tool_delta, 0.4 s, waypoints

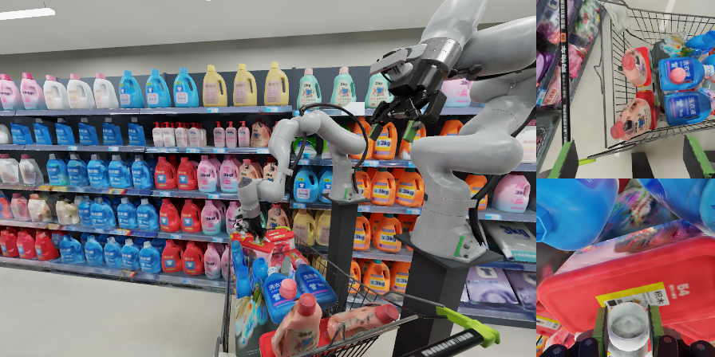R -51 540 889, 16 97 19, -79 1 62, 36. L 282 9 449, -46 88 -12, -26 0 96, 88. Camera 1394, 0 23 97, 100 0 0

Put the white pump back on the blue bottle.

R486499460502499505464
